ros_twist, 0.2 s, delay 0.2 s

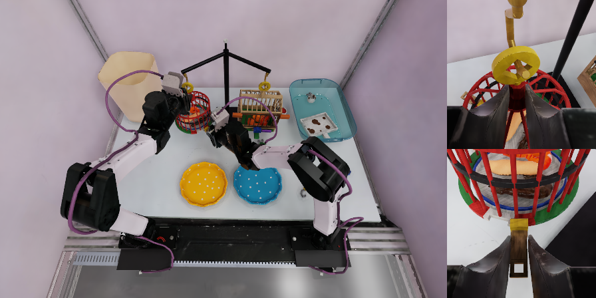R 386 90 134, 71 67 -22, 68 -73 -2, 17. L 457 164 267, 94 -33 -8, -33 -94 1, 16. Camera -123 9 849, 51 3 -86, 1 -100 -3

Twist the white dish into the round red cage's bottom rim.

right_twist: {linear: {x: -0.002, y: 0.000, z: 0.000}, angular: {x: 0.00, y: 0.00, z: 0.00}}
right_gripper: {position: 0.000}
left_twist: {linear: {x: 0.002, y: 0.005, z: 0.000}, angular: {x: -0.01, y: 0.00, z: -0.56}}
left_gripper: {position: 0.000}
